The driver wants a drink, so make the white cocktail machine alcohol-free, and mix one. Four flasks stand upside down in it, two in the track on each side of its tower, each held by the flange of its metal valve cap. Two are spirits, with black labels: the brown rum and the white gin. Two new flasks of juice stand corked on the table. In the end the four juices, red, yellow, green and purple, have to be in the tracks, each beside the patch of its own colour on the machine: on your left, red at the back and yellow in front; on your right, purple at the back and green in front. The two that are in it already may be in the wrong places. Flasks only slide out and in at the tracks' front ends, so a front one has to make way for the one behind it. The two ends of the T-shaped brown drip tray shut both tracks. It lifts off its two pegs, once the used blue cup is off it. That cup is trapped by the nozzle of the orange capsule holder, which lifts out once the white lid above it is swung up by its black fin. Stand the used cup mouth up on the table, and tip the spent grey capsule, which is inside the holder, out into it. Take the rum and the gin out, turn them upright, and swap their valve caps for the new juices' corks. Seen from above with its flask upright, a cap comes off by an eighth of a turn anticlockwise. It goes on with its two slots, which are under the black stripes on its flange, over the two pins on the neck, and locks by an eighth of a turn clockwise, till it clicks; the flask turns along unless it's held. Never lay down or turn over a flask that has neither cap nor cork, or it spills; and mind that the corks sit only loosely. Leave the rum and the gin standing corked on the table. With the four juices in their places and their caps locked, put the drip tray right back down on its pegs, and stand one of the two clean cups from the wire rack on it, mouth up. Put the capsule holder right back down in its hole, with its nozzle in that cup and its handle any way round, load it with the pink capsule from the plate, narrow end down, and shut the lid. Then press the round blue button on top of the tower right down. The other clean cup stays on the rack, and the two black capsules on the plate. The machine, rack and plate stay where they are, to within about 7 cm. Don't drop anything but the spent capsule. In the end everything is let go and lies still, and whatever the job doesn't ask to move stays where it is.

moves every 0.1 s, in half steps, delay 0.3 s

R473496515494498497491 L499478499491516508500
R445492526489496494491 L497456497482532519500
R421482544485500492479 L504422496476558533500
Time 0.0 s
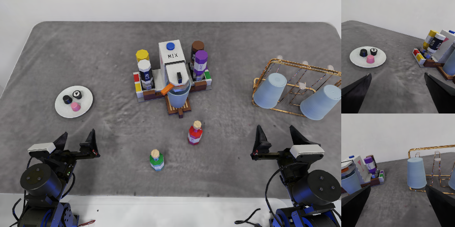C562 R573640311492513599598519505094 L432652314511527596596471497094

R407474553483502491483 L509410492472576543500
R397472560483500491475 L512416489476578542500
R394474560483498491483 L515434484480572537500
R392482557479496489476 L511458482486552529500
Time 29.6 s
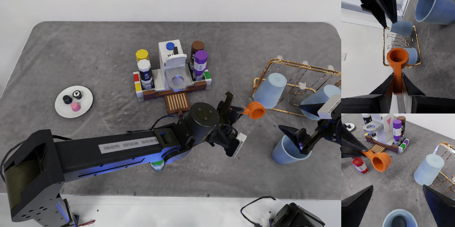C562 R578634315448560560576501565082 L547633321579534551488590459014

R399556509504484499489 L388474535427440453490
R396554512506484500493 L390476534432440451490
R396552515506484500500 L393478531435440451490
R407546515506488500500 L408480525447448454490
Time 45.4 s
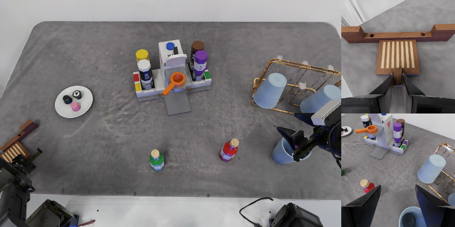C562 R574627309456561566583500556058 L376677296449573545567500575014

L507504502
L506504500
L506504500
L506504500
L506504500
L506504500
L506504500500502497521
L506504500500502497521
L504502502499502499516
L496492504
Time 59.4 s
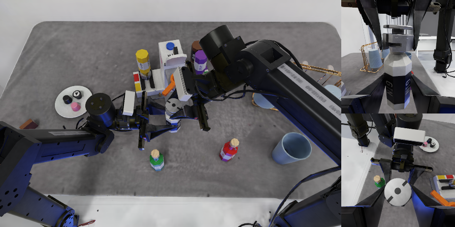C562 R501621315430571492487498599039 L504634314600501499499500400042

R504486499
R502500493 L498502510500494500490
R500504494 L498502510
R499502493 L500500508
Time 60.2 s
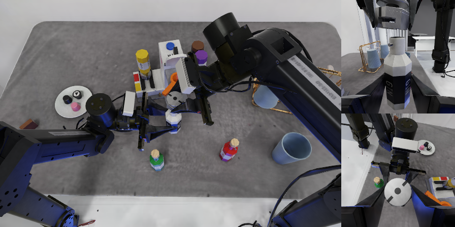C562 R502614316429570494487495599039 L504634314600501498498499400042

R499500496
hold
hold
hold
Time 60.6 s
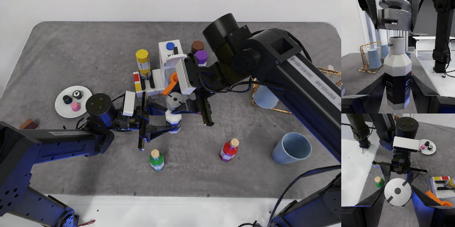C562 R502615316429570493487496599039 L504634314600501498498499400042

hold
R516492499500506500490 L481506521500486500490
R531484498499512501490 L462512541500472500490
R565496497499528501490 L439518567500452500490
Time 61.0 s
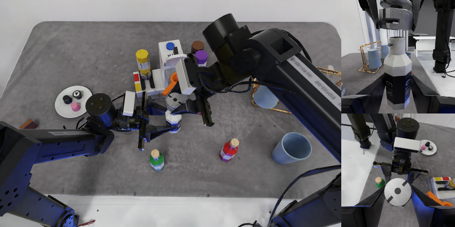C562 R502615315429570493486496599039 L504634314600501498498499400042

R589512496497542503490 L425518581501442499490
R608520498498552504490 L417518587503438497490
R615522503503556506490 L417518590503436497490
R619524504504558504490 L416520589501436499490
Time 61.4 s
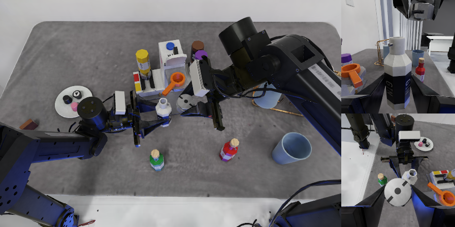C562 R510614313428569499497498600039 L496638323598502520520499402042

R620522503504558504490 L413520589501436499490
R622522502504556504490 L412520587503436497490
R622522499504556504490 L412520587503436497490
R619520496504554504490 L410516589503436497490
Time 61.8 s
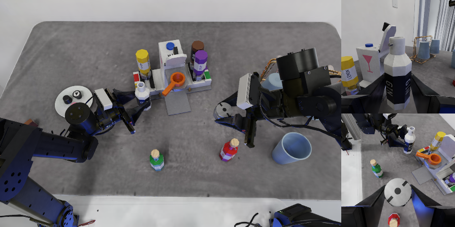C562 R533619311430567524532499595039 L480643340581502559559499419042

R616520493504552504490 L409514590503434497490
R601518491504544504490 L409516587503434497490
R585516489506536503490 L408516586503434497490
R560508494504524502490 L406516584503434497490
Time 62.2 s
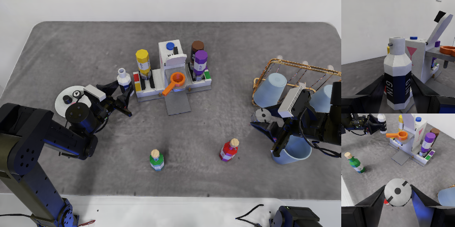C562 R554624311440565548562500578039 L465648355555502584584499445042

R543504496503516500490 L406518581503434497490
R520500498503508500490 L406522581503436497490
R507500499 L406524579501436499490
L406526579500434497490
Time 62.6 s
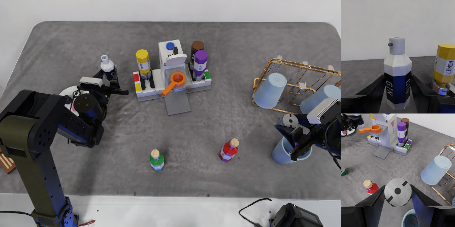C562 R573627309454562563582501558039 L446652375509501600600500491042

L406526579499434499490
L412528573499436499490
L415528568497440500490
L432528553496450498490
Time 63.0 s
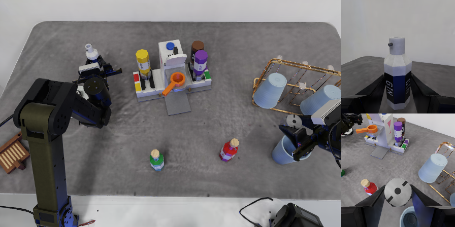C562 R574628309455562565583502556039 L429656392467499594594498533042

L445526540494460500490
L468530524497476500490
L485536511497488500490
L497538506
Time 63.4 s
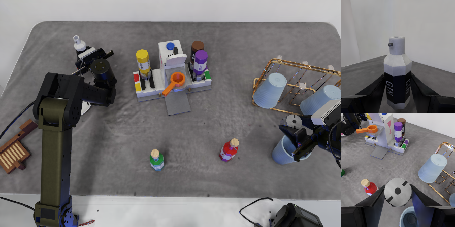C562 R574628309455562565583501556039 L414660405436499577576497564042

L500534503
L501518501
L501506501
hold
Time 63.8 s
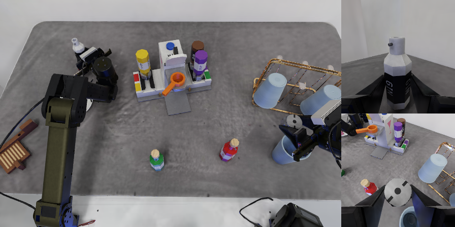C562 R574628309456562565583501556039 L410667407429500571571498571042

hold
hold
hold
L501504501
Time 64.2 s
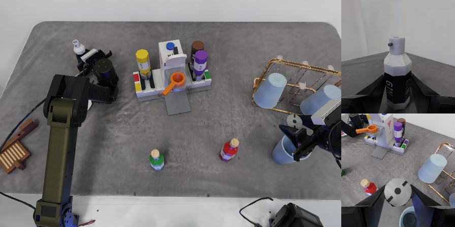C562 R574628309456562565583501556039 L410668407429500571571498571042

L499506501
L500504500500502500519
L500502500500502500519
L500502500500500500517
L500506500
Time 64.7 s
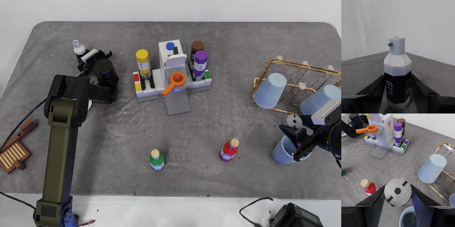C562 R574627309456562565583501556039 L410669407429500571571498571042

L500506500
L500508500
L500506500
L500504500
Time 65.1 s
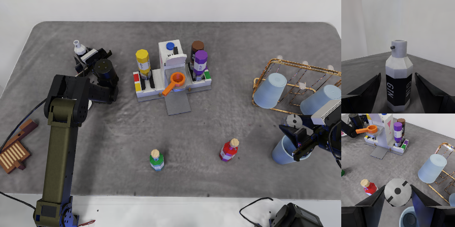C562 R574627309456562565583501556039 L410668407429499571571496571060

hold
L518492484494500497500
L534482466490500493500
L550468459491502484500
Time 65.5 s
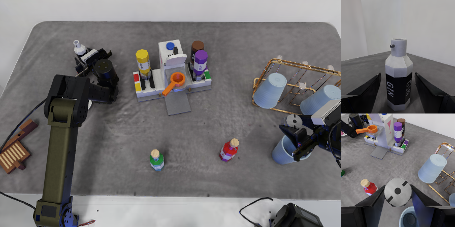C562 R574627309456562565583501556039 L410669407429500571571497571060

L551464458494504479500
L554478469496514455500
L560490480498524431500
L574494480501528409500
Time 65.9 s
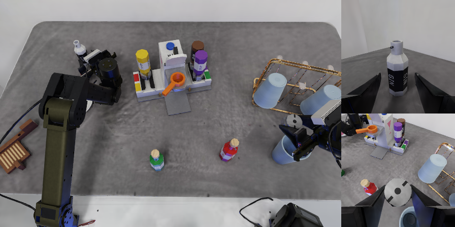C562 R574627309456562565583501556039 L417666401431509572572499569060

L583498472497526399500
L591496451494514394494
L593490436493504392494
L594484419498492392495
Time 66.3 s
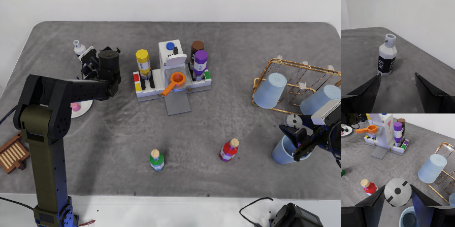C562 R574627309456562565583501556039 L429662396453537580574467559060

L590480411504482393500
L581474417511472394500
L573470429517466397500
L563468450525464398500
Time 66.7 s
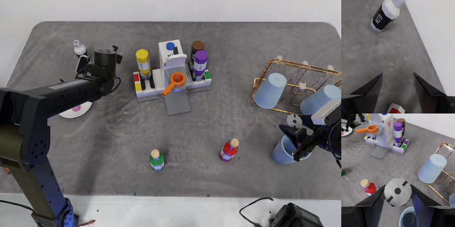C562 R574627309456562565583501556039 L446661383488560579538429559054

L557468464529466396500
L549466479531470395500
L546464490531474395500
L541464503532482394500
